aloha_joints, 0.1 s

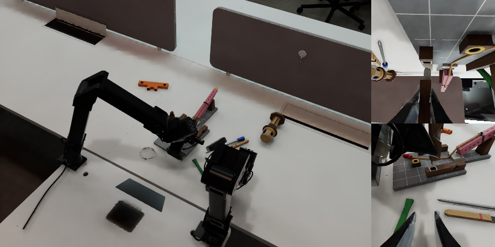R joints 2 80 18 16 -53 -42, 251 -154 45, 36 82 -44, 92 -40 1, 26. L joints -63 110 70 -15 -42 137, 306 -46 79, 76 -8 -64, 10 99 0, 15. Camera -491 -472 1125, 58 33 -74, 50 -86 0
[-1.104, 1.917, 1.230, -0.263, -0.735, 2.398, 0.17, 0.041, 1.388, 0.308, 0.288, -0.928, -0.731, 0.29]

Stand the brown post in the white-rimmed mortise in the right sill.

[-1.109, 1.920, 1.227, -0.262, -0.737, 2.401, 0.00, 0.040, 1.388, 0.308, 0.288, -0.928, -0.731, 0.29]
